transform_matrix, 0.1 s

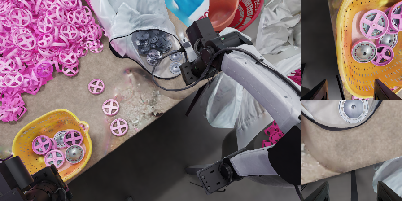R 338 -244 124, 25 -3 -97, -8 -100 1, 52. L 200 259 155, 30 5 -95, 95 12 30, 50. Camera 118 17 706, 32 -15 -94, -42 -91 0
right matrix: 0.965 -0.085 0.248 0.338 -0.080 -0.996 -0.028 -0.244 0.249 0.007 -0.968 0.124; gripper: 0.052
left matrix: -0.129 0.945 0.299 0.200 0.992 0.119 0.052 0.259 0.013 0.304 -0.953 0.155; gripper: 0.050

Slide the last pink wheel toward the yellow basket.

right gripper: 0.051
left matrix: -0.141 0.952 0.273 0.197 0.989 0.126 0.073 0.261 0.035 0.281 -0.959 0.156
